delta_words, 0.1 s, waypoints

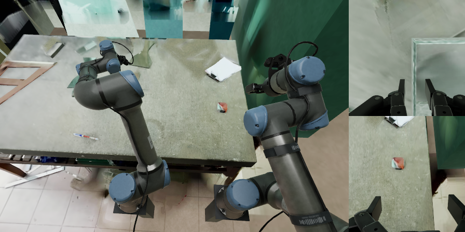R 354 630 514, 2 88 48, 100 1 -6, 87. L -385 988 897, 0 100 0, 78 0 -63, 29. Camera 1050, -1 84 54, 100 1 0

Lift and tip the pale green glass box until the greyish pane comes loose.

L left 2 down 18 tipaway 0 open 1
